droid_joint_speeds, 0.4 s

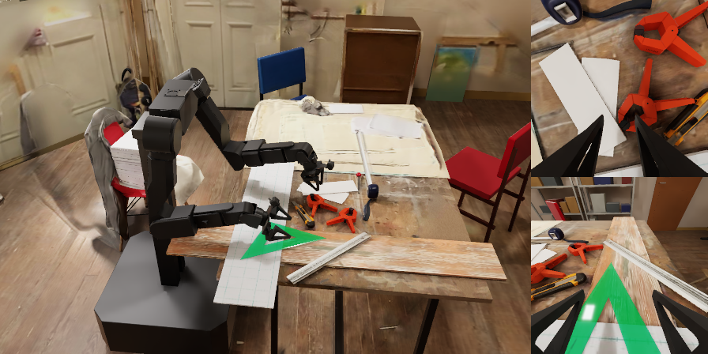R joints 4 4 -1 -106 -6 1 33, 444 -217 88, 94 3 -35, 3 -100 -2, 99. L joints 32 3 -14 75 3 -4 -82, 554 84 73, 41 -8 -91, -31 -95 -5, 44. Camera 502 -1548 1223, -9 82 -56, 99 11 0

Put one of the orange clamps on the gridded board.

[0.00, 0.00, 0.00, 0.00, 0.00, 0.00, 0.00, 0.01, 0.35, 0.05, -0.23, -0.54, 0.23, 0.06, -0.11, 0.57]
